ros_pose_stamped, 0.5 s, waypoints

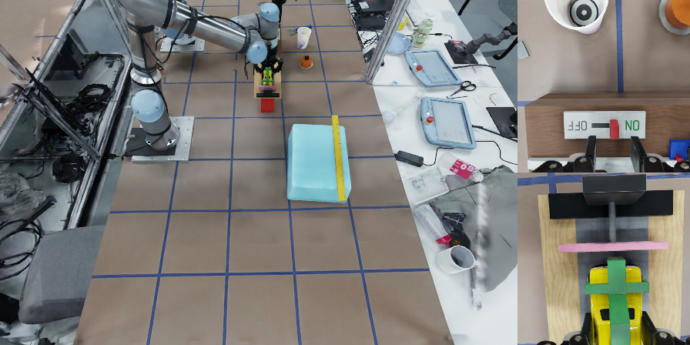R 478 -88 111, 0 0 -100, -100 2 0, 43. L 539 261 158, 0 0 -100, -3 -100 0, 34. Camera 434 -1117 997, 0 49 -87, 100 -1 -1
right_pose: {position: {x: 0.4781, y: -0.0877, z: 0.1106}, orientation: {x: 0.700, y: -0.714, z: -0.001, w: 0.000}}
right_gripper: {position: 0.0435}
left_pose: {position: {x: 0.5393, y: 0.2612, z: 0.1576}, orientation: {x: -1.000, y: 0.016, z: 0.002, w: 0.002}}
left_gripper: {position: 0.0338}

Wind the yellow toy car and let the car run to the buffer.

right_pose: {position: {x: 0.4787, y: -0.0621, z: 0.1089}, orientation: {x: 0.700, y: -0.714, z: 0.004, w: 0.002}}
right_gripper: {position: 0.0029}
left_pose: {position: {x: 0.5394, y: 0.2613, z: 0.1584}, orientation: {x: -1.000, y: 0.011, z: 0.006, w: -0.001}}
left_gripper: {position: 0.0336}
